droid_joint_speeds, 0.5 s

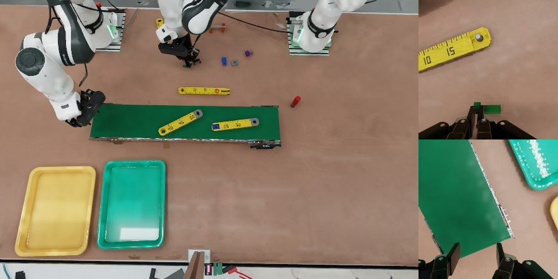R joints -50 1 62 -135 -3 136 -51, 489 -420 163, 0 1 -100, 90 -43 -1, 53. L joints -82 34 6 -103 11 130 -67, 172 -72 54, 18 15 -97, -30 -93 -20, 9. Camera 865 19 1036, -32 1 -95, -1 100 1

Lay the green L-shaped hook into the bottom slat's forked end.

[0.00, 0.00, 0.00, 0.00, 0.00, 0.00, 0.00, 0.41, -0.37, 0.00, 0.31, -0.17, 0.43, 0.27, -0.91, 1.00]
